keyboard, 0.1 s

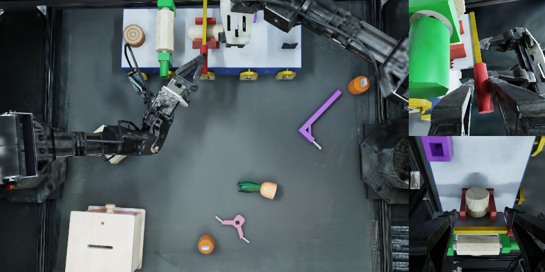R 3 720 305, -17 98 4, 0 4 -100, 59. L -47 732 234, 51 -2 86, 6 -100 -6, 17. Camera 868, -6 99 8, 100 6 0

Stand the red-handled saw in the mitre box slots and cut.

R> d8 f5 s7 q1 l2 x24 L> z23
